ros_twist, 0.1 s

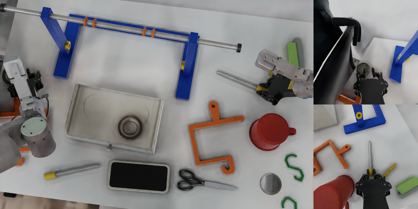R 496 -239 16, 15 48 -87, 96 -29 0, 15. L 441 428 40, 72 48 -51, 49 -86 -11, 26. Camera 129 14 1100, 25 3 -97, 13 -99 0

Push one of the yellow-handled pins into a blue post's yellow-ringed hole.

right_twist: {linear: {x: 0.004, y: -0.001, z: 0.015}, angular: {x: -0.01, y: -0.02, z: -0.01}}
right_gripper: {position: 0.000}
left_twist: {linear: {x: 0.000, y: 0.000, z: 0.000}, angular: {x: 0.00, y: 0.00, z: 0.00}}
left_gripper: {position: 0.026}
